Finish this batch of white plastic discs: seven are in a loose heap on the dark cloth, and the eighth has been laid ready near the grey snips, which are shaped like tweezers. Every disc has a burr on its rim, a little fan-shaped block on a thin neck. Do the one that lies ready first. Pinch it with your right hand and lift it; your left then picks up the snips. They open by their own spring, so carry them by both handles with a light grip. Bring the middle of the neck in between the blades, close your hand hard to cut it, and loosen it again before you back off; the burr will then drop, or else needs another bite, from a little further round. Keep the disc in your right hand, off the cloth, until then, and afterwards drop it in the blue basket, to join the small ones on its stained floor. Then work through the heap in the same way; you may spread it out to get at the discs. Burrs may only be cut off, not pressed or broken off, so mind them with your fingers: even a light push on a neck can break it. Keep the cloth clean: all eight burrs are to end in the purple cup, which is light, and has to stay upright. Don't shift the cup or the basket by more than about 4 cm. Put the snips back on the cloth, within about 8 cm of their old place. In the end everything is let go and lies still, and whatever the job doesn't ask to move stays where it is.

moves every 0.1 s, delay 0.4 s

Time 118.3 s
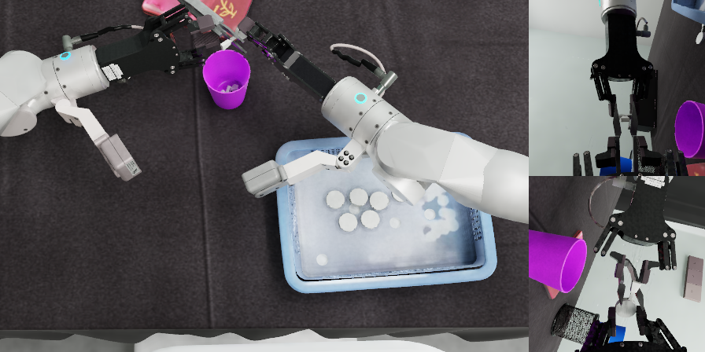C575 R501675343431519569468405495025e609622266 L491676343595492532512598487026e404635263

L500499499500500500491
L500499499500500500491
L500500499500501500491
L500500500500501499514
L500499500500500499509
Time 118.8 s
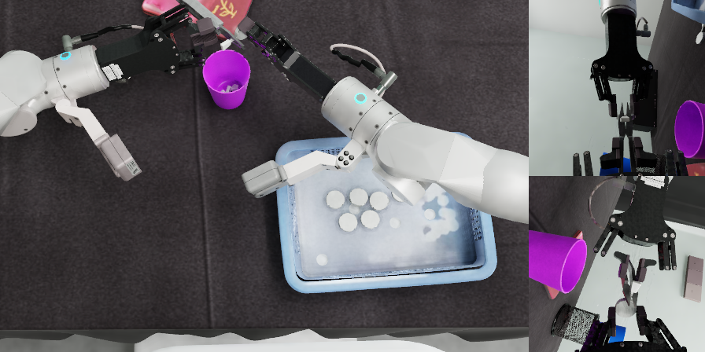C575 R501675343431519569468405495025e609622266 L491676343594493532512598487016e404635263

L500500500500500500505
L500501499
hold
hold
hold
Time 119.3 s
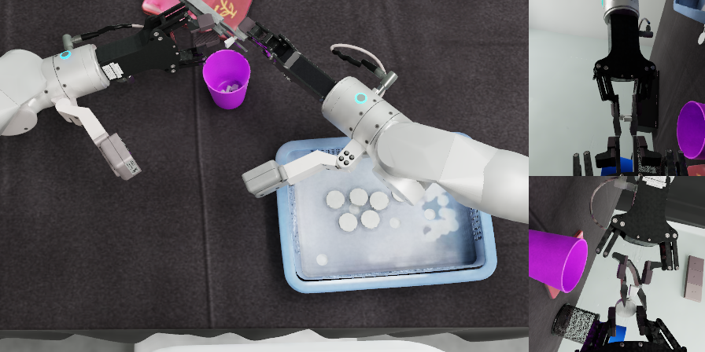C575 R501675343431519570468405495025e609622266 L492676343595492531513598487027e404635263

hold
hold
hold
hold
hold
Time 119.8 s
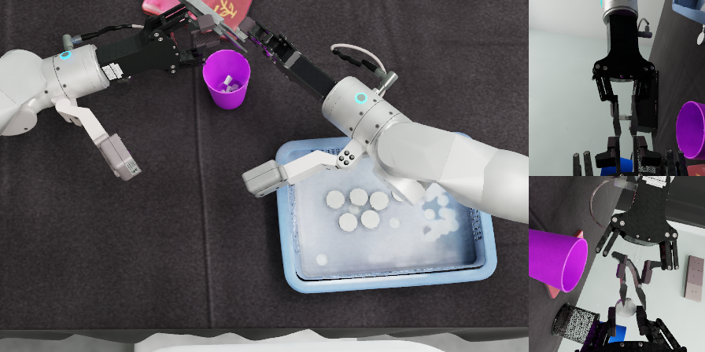C575 R502675343431519570468405495025e609622266 L491676343595492531513598487027e404635263

hold
R509497491
R518495481
R524499476499497495500
R525503475497494490500
R522502481497494490500
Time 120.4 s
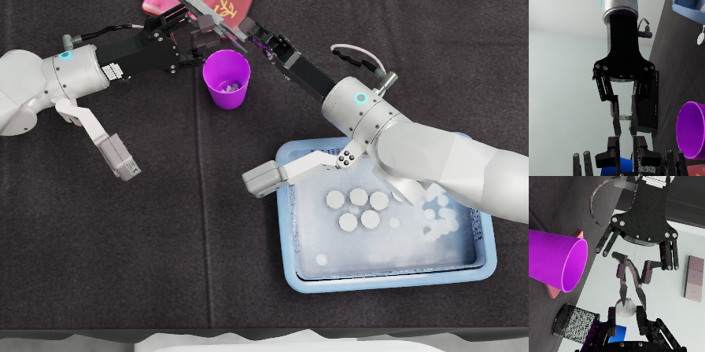C575 R503675342431520569468405495025e611621264 L491676343595492531513598487027e404635263

R521503482498494490500
R522507478497493489500
R521507481497494491500
R521507482498495490500
R523510479497494488500
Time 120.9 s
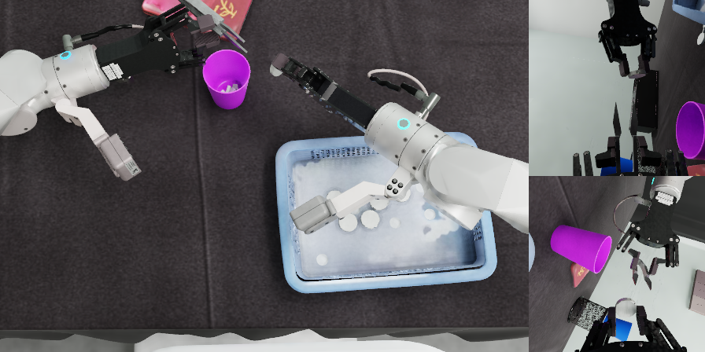C575 R514677330428533562455411495025e621613255 L491676343595492531513598487027e404635263

R520509481497494491500
R520508482497494491500
R522511478497493488500
R520509481498495490500
R520509481497495490500
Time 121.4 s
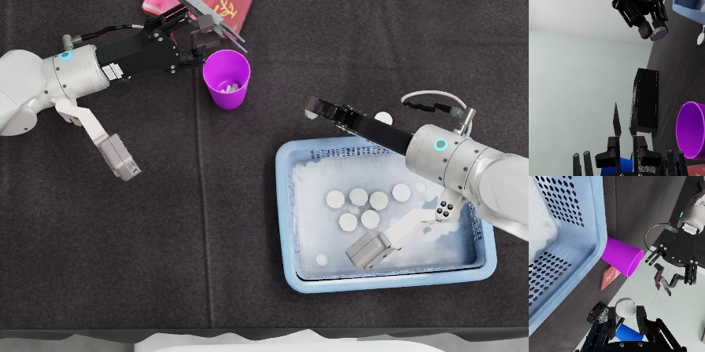C575 R525683319430550551439421494025e627607245 L491676343595492531513598487027e404635263

R522511478496493489500
R520509483497494491500
R519512483497494490500
R520515480497493487500
R516511484497494490500
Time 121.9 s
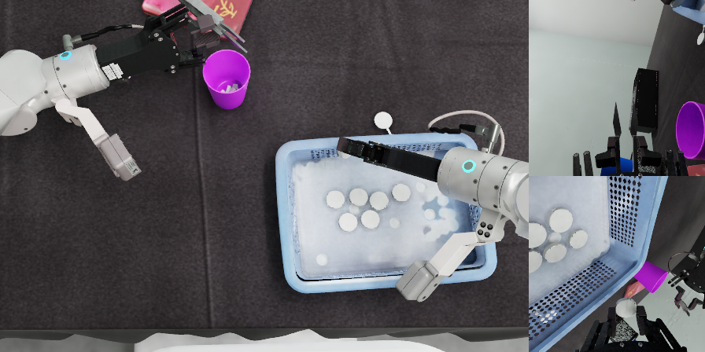C575 R536689307436567539425434490025e630604236 L491676343595492531513598487027e404635263

R515513485497494491500
R518519483496492487500
R512515487497495491500
R510513489498495492500
R515518485496493489500
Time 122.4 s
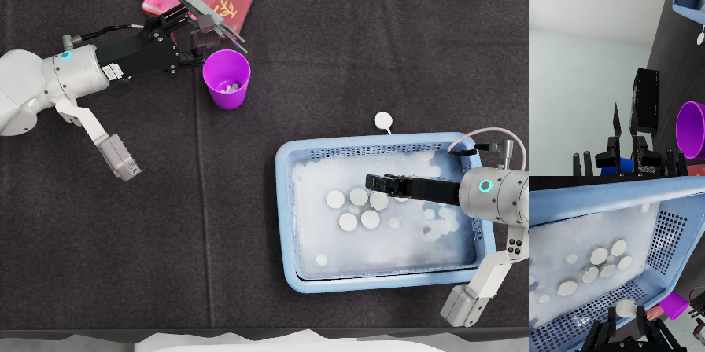C575 R546697298447580528415449484025e631603232 L491676343595492531513598487027e404635263

R509511489497494491514
R502502498499496495509e499504504
R499492501497494493505
R499487502496493489500
R497468516497491486500
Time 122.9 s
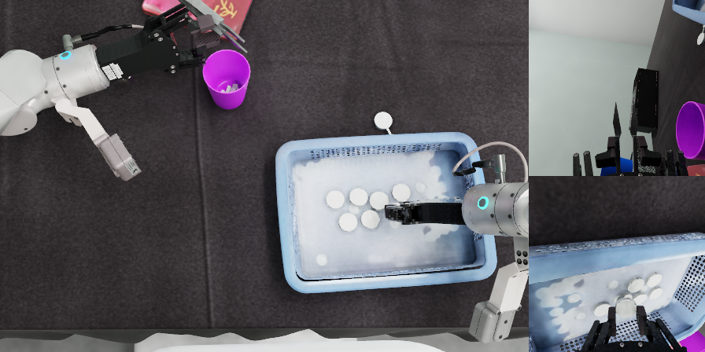C575 R553705291460590519409464477028e630603234 L491676343595492531513598487027e404635263

R496452526497489485500
R496465524500493492500
R497487514502497498500
R500499503
hold
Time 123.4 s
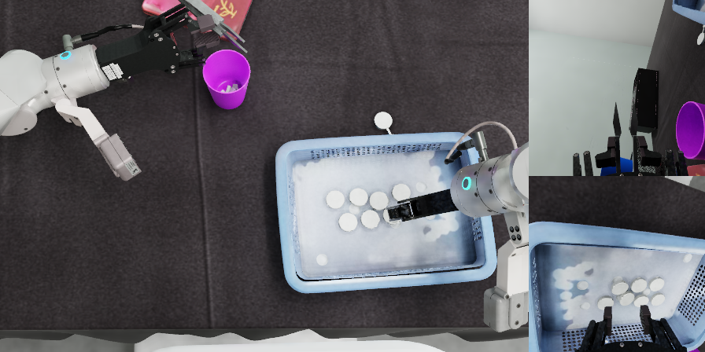C575 R553694293479598506407482468034e628602242 L491676343595492531513598487027e404635263

hold
hold
R499499514498499497500
R498498527495498495500
R497498536494496493500
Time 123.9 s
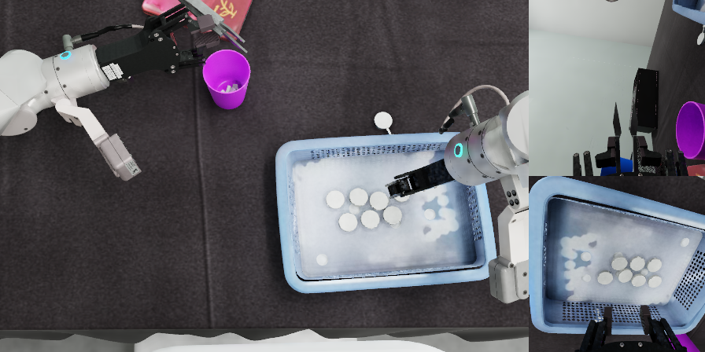C575 R552691297480598507408484465034e624599251 L491676343595492531513598487027e404635263

R497499539493496492500
R496499538493496492500
R497506536493496492500
R498512534492496491500
R497514528492497492500
R497509515496499496500
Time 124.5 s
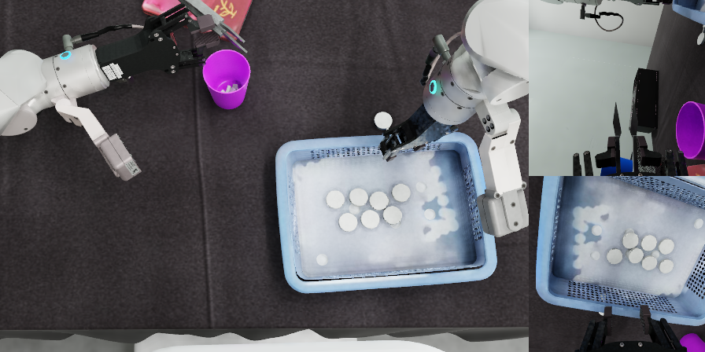C575 R551691312492599493408490461034e612597267 L491676343595492531513598487027e404635263

R499511509497499496500
R500515507495498496500e461483518
R502513509496498495500
R505509509498498495500
R504508507498498496500
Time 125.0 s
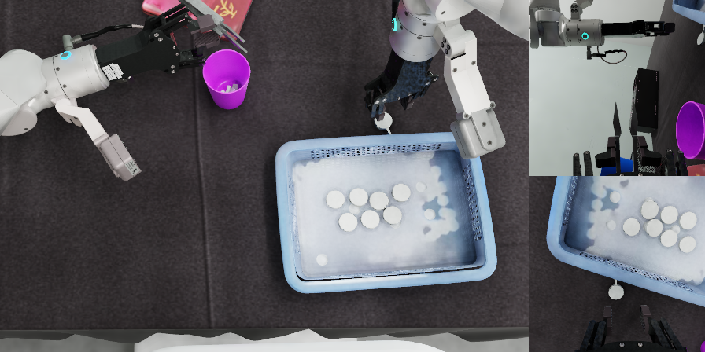C575 R549696323502598483409495458034e593595282 L491676343595492531513598487027e404635263

R502507505498499497500
R502506505499499497500
R501507504499499497500
R501508503498499497500
R501507502498499498500
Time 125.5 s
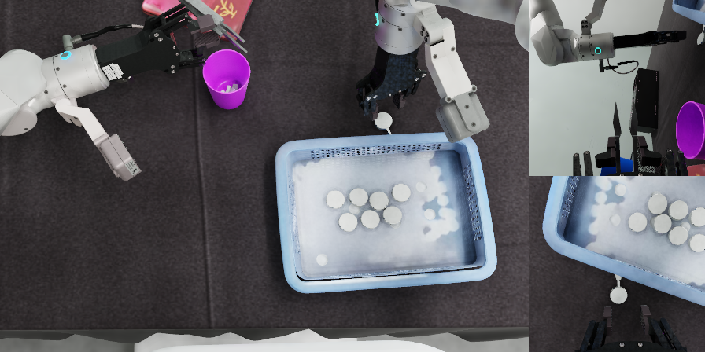C575 R549702327508597477410497456034e577590287 L491676343595492531513598487027e404635263

R501504501
R501502499
hold
hold
hold
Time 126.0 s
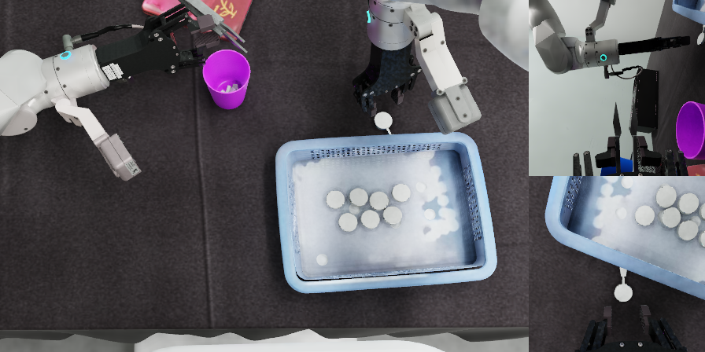C575 R549704329511597477411500455034e570591289 L491676343595492531513598487027e404635263

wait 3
R501503499505501502500
R501506498509501504500
R502506496512501506500
R502507496514502507500e548497484
R503507495510502506500e545508485
R497507496506502506500
R497507498505501503500
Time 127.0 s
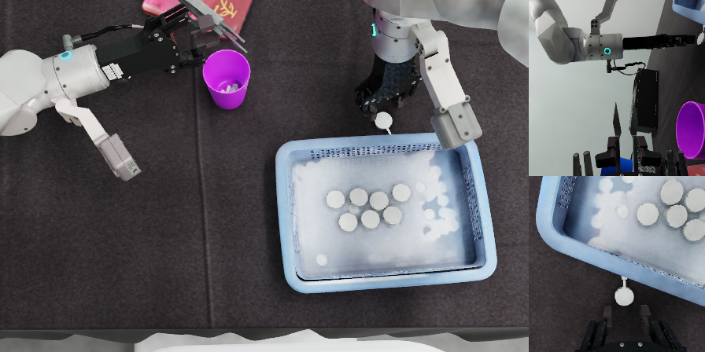C575 R550707328506599488411500455034e577589287 L491676343595492531513598487027e404635263

R499507499503500501500e516515494
R499507499e515520495
R497508498
R498506500
R499502502
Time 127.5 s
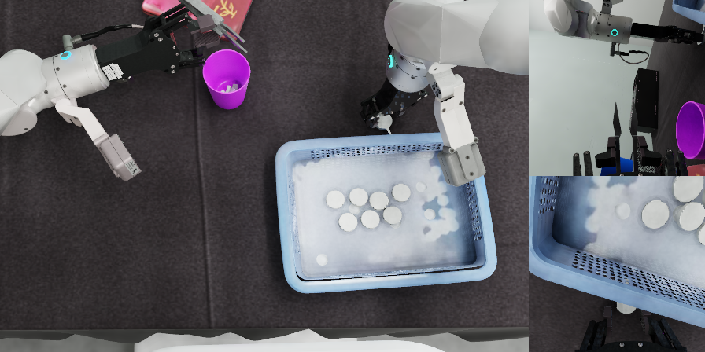C575 R551711327501600501410501456034e590591283 L491676343595492531513598487027e404635263

Re505508498
Re505508498
hold
hold
hold
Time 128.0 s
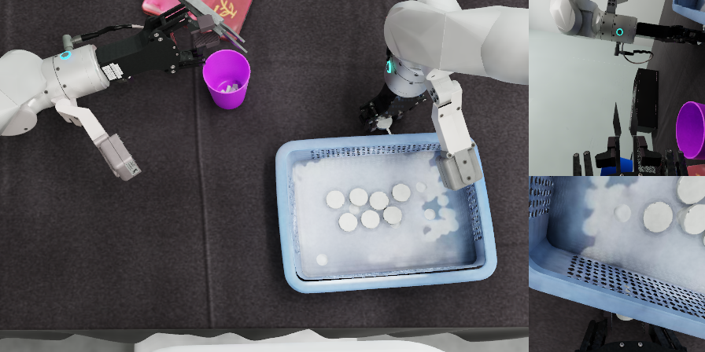C575 R551713327500600501410501457034e593596282 L491676343595492531513598487026e404635263

R500501500500500500485
R500501500500500500485
R500500500500500500491
R500500501500500500495
R500500501500500500495
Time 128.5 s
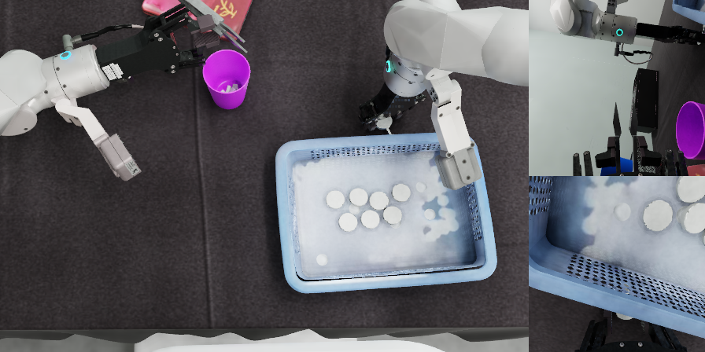C575 R551713327500600501410500457029e594597281 L491676343595492531513598487026e404635263

R500500500500500500495
R500496500500500500505
R500491501
R500477507
R501466513e507489495
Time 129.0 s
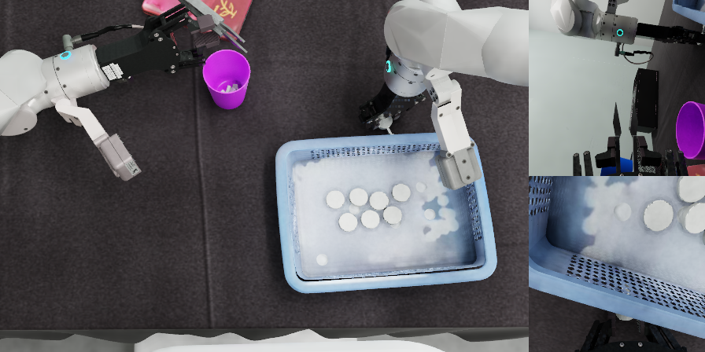C575 R551713327500600501410500457025e594597281 L491676343595492531513598487026e404635263

R499458516502501502500e508486493
R496456515502502503500
R490458512502504506500
R485462509503506509500
R480470506503508512500
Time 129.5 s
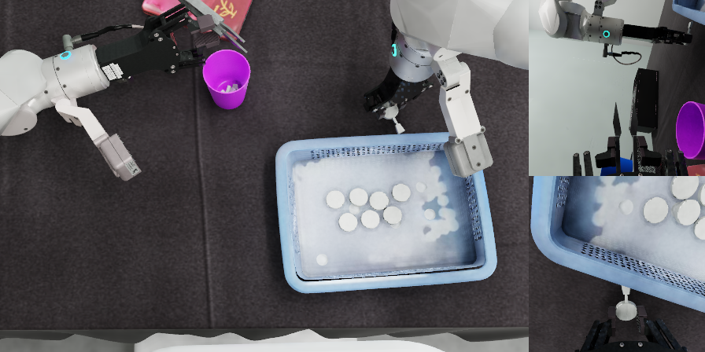C575 R551702329499600500410499457025e596593280 L491676343595492531513598487026e404635263

R475475505504510514500
R472480504504511515500
R472483503504510516500
R471486503503510516500
R471489502503511516500
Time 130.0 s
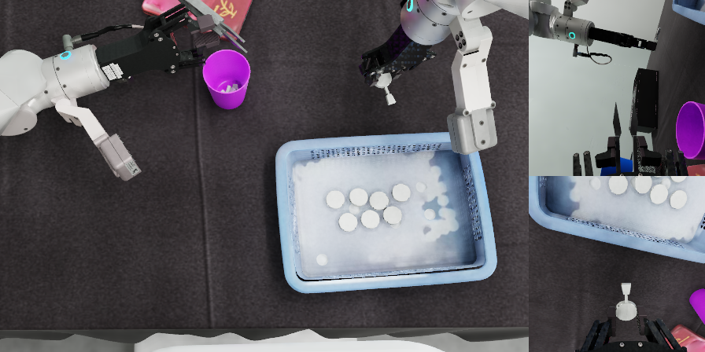C575 R542686333482598505406484469025e601587276 L491676343595492531513598487026e404635263

R472492501503510516500
R474494500502510516500
R477495500502511516500
R479495499503511516500
R482496499503510516500
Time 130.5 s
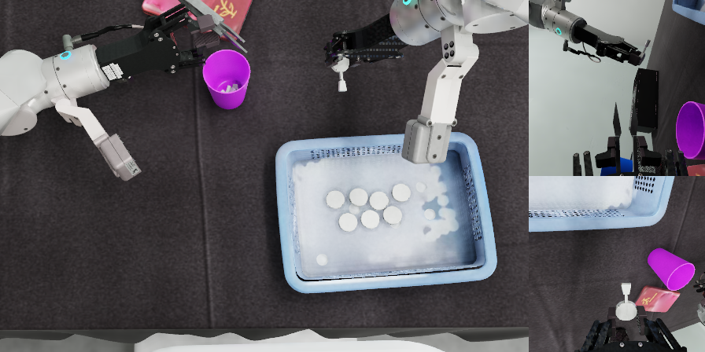C575 R528679334457589516410459485025e608589271 L491676343595492531513598487026e404635263

R483496499502510516500
R486497499502510516500
R487497499502510516500
R490498499502511516500
R490498499503511516500e508521489
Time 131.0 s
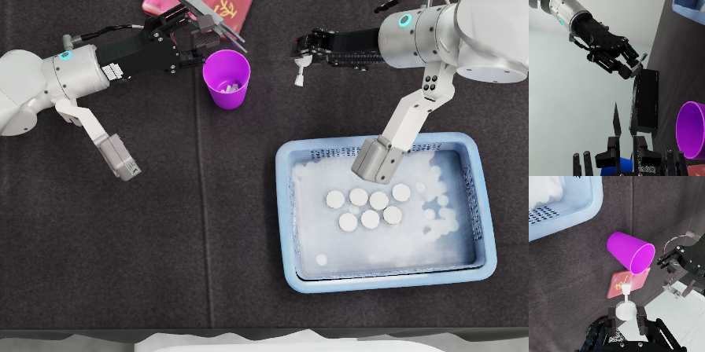C575 R517677335438572531424435499025e613596266 L491676343595492531513598487026e404635263

R491499498502510516500
R492500498502510516500
R493500499502511515500
R493500498502511516500
R493499498502510516500
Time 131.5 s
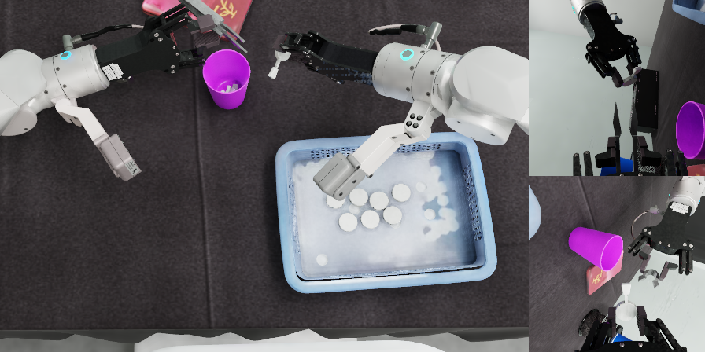C575 R512675336427550547447416508025e617605262 L491676343595492531513598487026e404635263

R493501497502510515500
R493500498502509514500
R493501497501508513500
R496501499501505507500
R498502499
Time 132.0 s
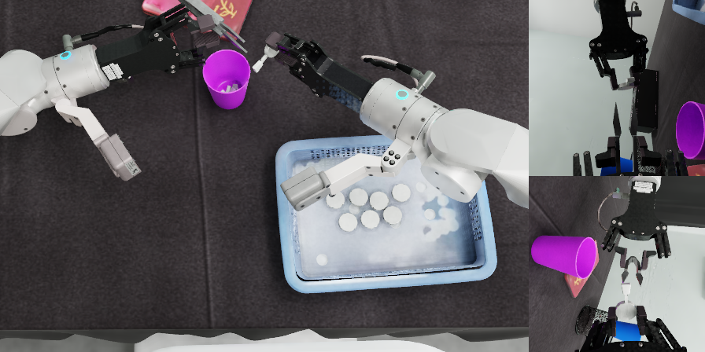C575 R509673337428526564475404511025e617614260 L491676343595492531513598487026e404635263

hold
R500498501
R500498501
R500498501
hold
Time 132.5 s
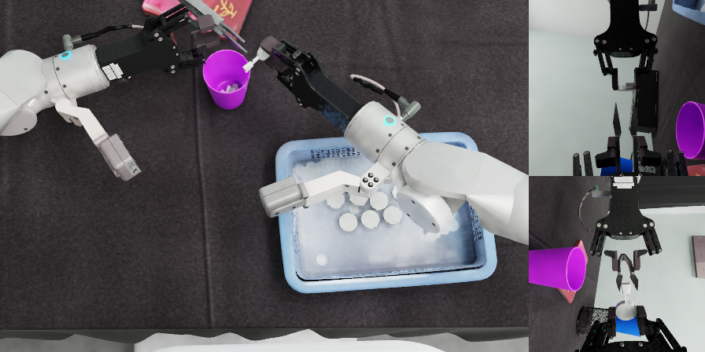C575 R507674336430517570487402512025e614620261 L491676343595492531513598487026e404635263

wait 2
R497499505
R495499510
R492501511
R491502509
R491502507
R493502506
R494503505
R494503504
R494503504
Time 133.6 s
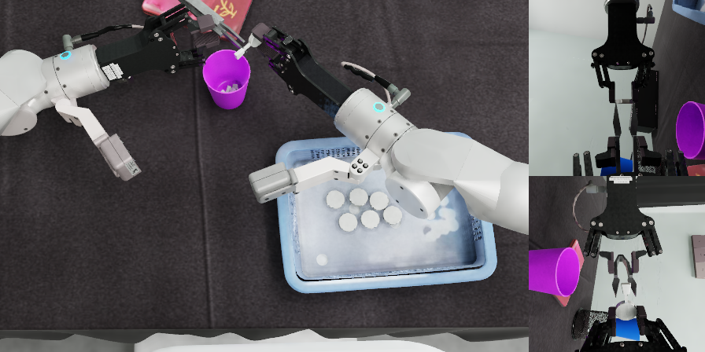C575 R504674341431517570487401511025e612621264 L491676343595492531513598487026e404635263

R495503505
R497502503
R498502500
R499502499
hold
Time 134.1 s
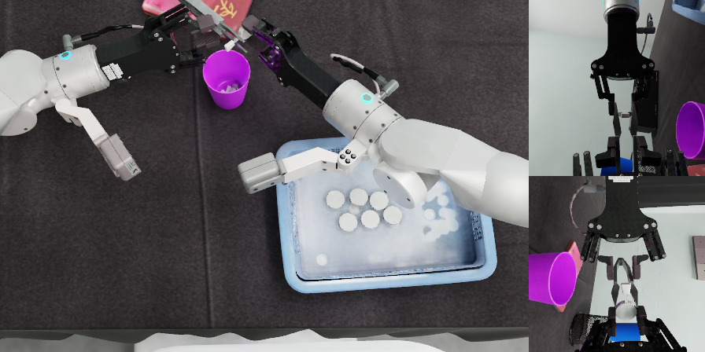C575 R501674343431517570487401511025e609622266 L491676343595492531513598487026e404635263

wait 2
L500500500500500500480
L500500500500500500480
L500500500500500500488
L500500500500500500491
L500500500500500500491
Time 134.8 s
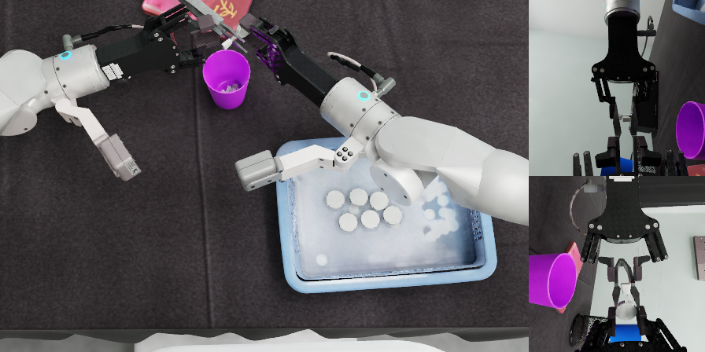C575 R501675344431517570487401511025e609623267 L491676343595492531513598487019e404635263

L500500500500500500491
L500500500500500500514
L500500500500500500509
L500500500500500500505
hold
hold
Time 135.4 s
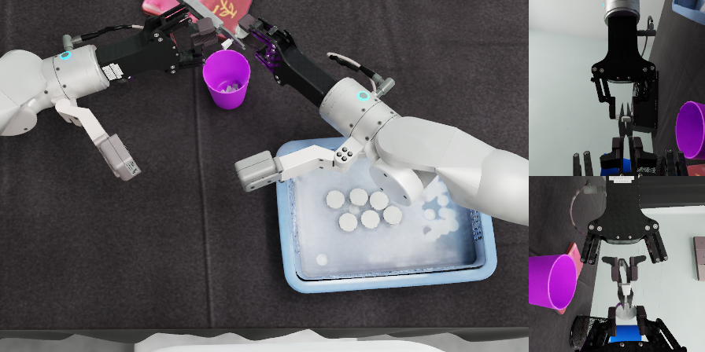C575 R501675343430517570487401511025e609623267 L491676343595492531513598487019e404635263

hold
hold
hold
hold
hold
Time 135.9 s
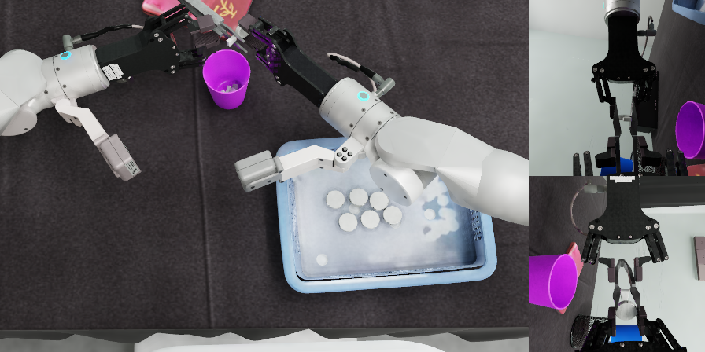C575 R501675343430517570487401511025e609623267 L491676343595492531513598487027e404635263

hold
hold
R509497490
R519495481
R522500474495500496500 L497501499497499502500
